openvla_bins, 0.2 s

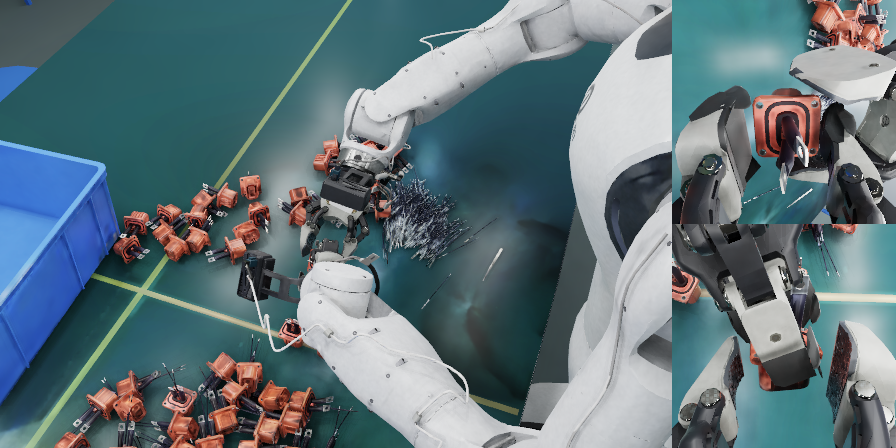R -22 54 1190, -38 91 -15, -92 -35 17, 54. L -25 61 1187, -11 -17 98, 18 -97 -15, 40. Camera 1001, 0 -70 -72

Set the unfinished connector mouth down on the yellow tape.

130 123 128 128 128 128 116 128 130 128 128 128 128 50
